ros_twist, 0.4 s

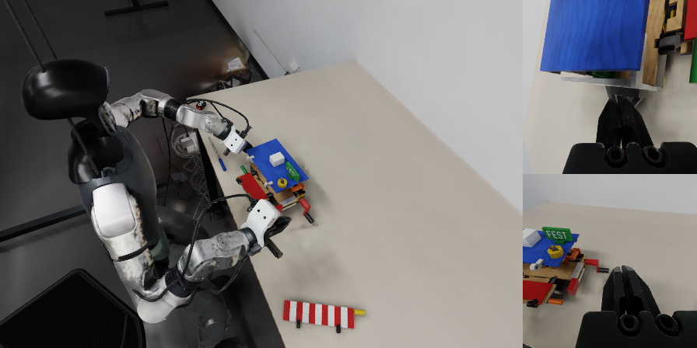R 327 -216 160, 93 22 -29, 23 -97 1, 0. L 377 95 66, 66 -37 -65, -75 -21 -63, 0. Camera 117 -545 792, 26 58 -77, 92 -40 0

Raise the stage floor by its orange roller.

right_twist: {linear: {x: 0.002, y: -0.003, z: -0.025}, angular: {x: -0.15, y: 0.04, z: 0.00}}
right_gripper: {position: 0.026}
left_twist: {linear: {x: -0.017, y: 0.005, z: 0.020}, angular: {x: -0.05, y: 0.01, z: 0.00}}
left_gripper: {position: 0.000}
